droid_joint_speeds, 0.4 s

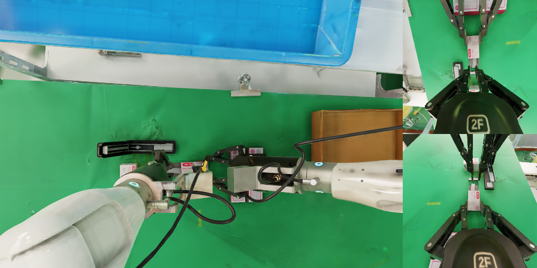R joints 83 -61 -76 21 -46 -77 -33, 372 -73 17, -1 76 -65, 100 1 1, 36. L joints -110 79 93 -77 97 73 -65, 375 10 48, 1 -18 -98, -100 1 -1, 14. Camera 467 -11 679, -1 -9 -100, -2 -100 9

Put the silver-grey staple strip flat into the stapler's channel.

[0.00, 0.00, 0.00, 0.00, 0.00, 0.00, 0.00, 0.65, 0.08, 0.03, 0.03, 0.07, 0.05, -0.06, 0.04, 0.85]
